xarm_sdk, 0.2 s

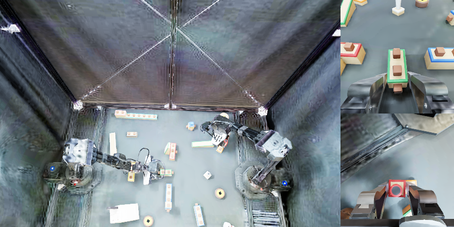R 193 -314 60, -23 -35 -91, -84 55 0, 31. L 22 34 16, 0 -81 -58, -100 0 0, 31. Camera -220 6 1246, 44 0 -90, 3 -100 2
right.set_servo_cartesian([193.5, -314.2, 60.2, 179.7, -25.0, -123.0])
right.set_gripper_position(425)
left.set_servo_cartesian([22.4, 34.0, 16.4, -179.6, -54.4, -90.5])
left.set_gripper_position(428)

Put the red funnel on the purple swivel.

right.set_servo_cartesian([193.0, -313.2, 56.6, 179.2, -24.7, -122.5])
right.set_gripper_position(0)
left.set_servo_cartesian([22.4, 43.4, 2.8, -179.7, -51.6, -90.4])
left.set_gripper_position(0)
